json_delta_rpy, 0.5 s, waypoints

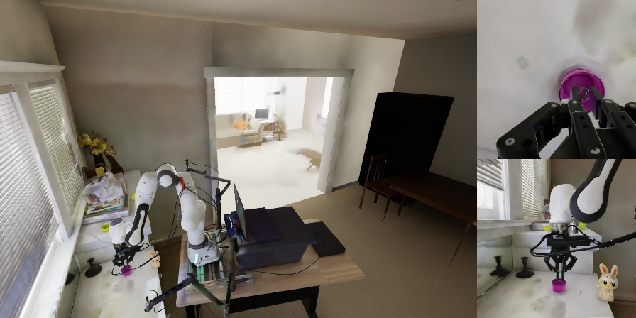R 450 59 -151, 1 1 -100, 84 55 2, 17. Camera -70 1235 1011, -16 -91 -37, -98 18 0

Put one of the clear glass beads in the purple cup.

{"arm": {"position": {"x": 2.7, "y": -3.2, "z": -17.0}, "rotation": {"roll": -0.6, "pitch": -0.7, "yaw": -0.2}, "grip": 0.00}}
